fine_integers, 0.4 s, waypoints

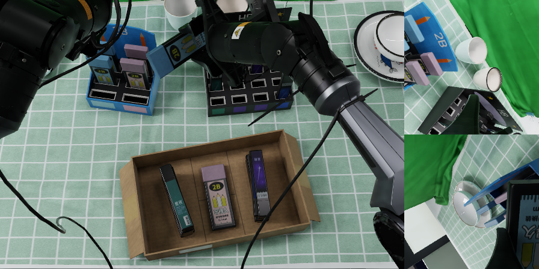R 434 23 235, 46 60 -65, -56 -37 -74, 45. L 428 143 342, 73 -15 -67, 54 -49 69, 78. Camera 4 -2 851, 39 2 -92, 1 -100 -1
43357,2298,23525,-20784,9702,-2297,4451,42754,14298,34226,21792,11784,8457,7828

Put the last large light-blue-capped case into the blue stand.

47841,5144,26847,-17380,11354,-1875,0,44087,13514,35020,19383,14346,8220,7942
